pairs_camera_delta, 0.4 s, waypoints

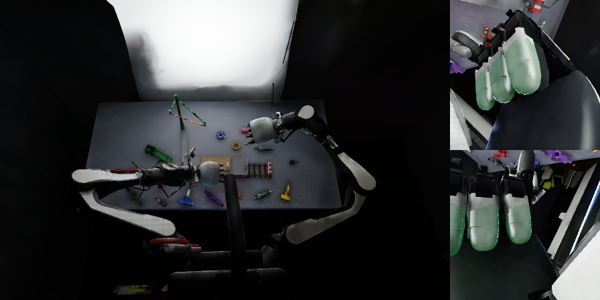R 152 -38 1128, 4 63 78, 100 -9 2, 92, tips 24 128 69, 29 8 81, 15 70 -3, 30 67 -19, 44 66 -31. L -78 115 1175, -6 15 99, 100 -5 7, 8, tips 9 -91 83, 7 -56 86, 16 -80 19, 36 -79 13, 54 -79 7. Camera 1203, 2 -46 -89

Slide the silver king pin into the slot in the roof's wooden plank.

R: position x=+0 y=+0 z=+0 rotation rx=+0.0 ry=+0.0 rz=+0.1 grip=-3 thumb thumb_x=+0 thumb_y=+0 thumb_z=+0 index index_x=+0 index_y=+0 index_z=+0 | L: position x=+38 y=-24 z=+14 rotation rx=+2.4 ry=+4.5 rz=+3.6 grip=-8 thumb thumb_x=+0 thumb_y=+0 thumb_z=+0 index index_x=+0 index_y=+0 index_z=+0
